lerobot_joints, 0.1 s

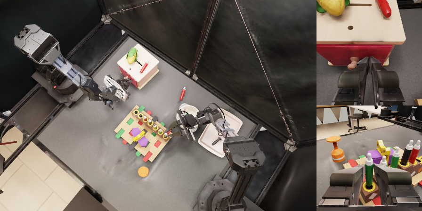R joints -46 29 25 70 84 -146, 93 -96 98, -82 51 -26, 52 85 0, 13. L joints 5 4 55 76 53 40, 193 216 66, 76 -8 -65, -9 -100 1, 0. Camera -63 -174 1107, 22 18 -96, 61 -79 -1
{"right_j1.pos": -45.9, "right_j2.pos": 28.9, "right_j3.pos": 24.8, "right_j4.pos": 69.9, "right_j5.pos": 84.1, "right_j6.pos": -145.8, "right_grip.pos": 21, "left_j1.pos": 5.4, "left_j2.pos": 3.5, "left_j3.pos": 54.6, "left_j4.pos": 75.7, "left_j5.pos": 52.6, "left_j6.pos": 40.4, "left_grip.pos": 0}

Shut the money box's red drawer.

{"right_j1.pos": -45.8, "right_j2.pos": 28.7, "right_j3.pos": 25.0, "right_j4.pos": 70.3, "right_j5.pos": 84.3, "right_j6.pos": -145.9, "right_grip.pos": 0, "left_j1.pos": 7.9, "left_j2.pos": 4.2, "left_j3.pos": 53.6, "left_j4.pos": 77.7, "left_j5.pos": 51.4, "left_j6.pos": 41.8, "left_grip.pos": 0}
